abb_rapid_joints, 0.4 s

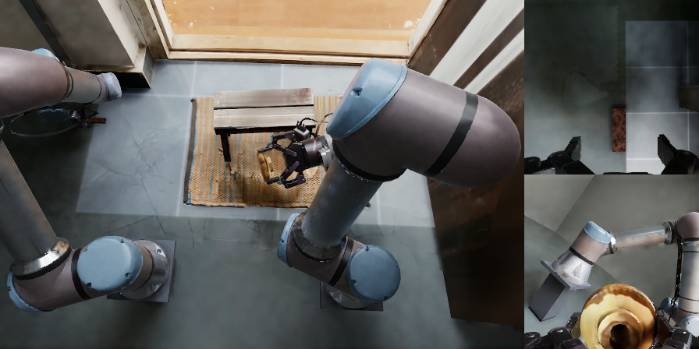R joints 66 -71 134 -66 -42 -32, 268 -35 298, -30 95 -5, 77 27 58, 82. L joints 107 -45 105 -150 -90 108, 531 585 52, 0 0 -100, 100 0 0, 87. Camera -49 -50 1170, 32 2 -95, 4 -100 0
T_ROB_R: MoveAbsJ [66.3,-71.0,133.8,-66.1,-41.6,-32.0], vmax, fine, tool0;
T_ROB_R: g_MoveTo 81.7;
T_ROB_L: MoveAbsJ [107.5,-44.8,104.9,-150.2,-89.5,108.1], vmax, fine, tool0;
T_ROB_L: g_MoveTo 87.0;

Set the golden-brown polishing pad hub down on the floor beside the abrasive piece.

T_ROB_R: MoveAbsJ [63.2,-71.3,128.8,-38.0,-37.6,-4.3], vmax, fine, tool0;
T_ROB_R: g_MoveTo 41.8;
T_ROB_L: g_MoveTo 87.6;
